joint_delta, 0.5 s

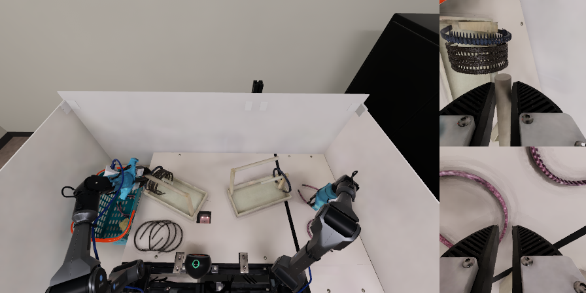R joints -43 111 -79 13 63 86, 305 -504 48, 14 13 -98, -73 69 -1, 14. L joints 17 71 -63 -35 57 -34, 334 274 242, 63 -31 -72, 64 -31 70, 17. Camera -61 -38 923, 64 0 -77, 1 -100 1

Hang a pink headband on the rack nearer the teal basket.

R497521547507428483501 L500500500500500500483
